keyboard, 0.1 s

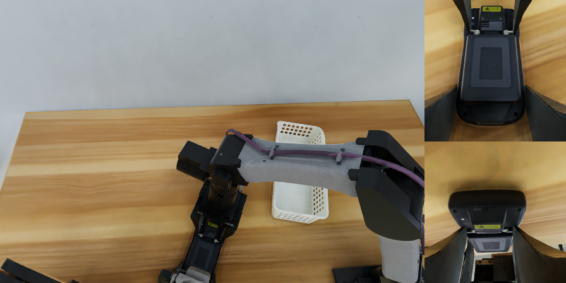R 27 693 187, -8 98 -19, 94 1 -35, 52. L -3 707 104, 31 28 91, 94 1 -33, 72. Camera 725, 4 85 53, 100 -4 0

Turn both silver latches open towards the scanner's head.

R> e1 x11 L> x41
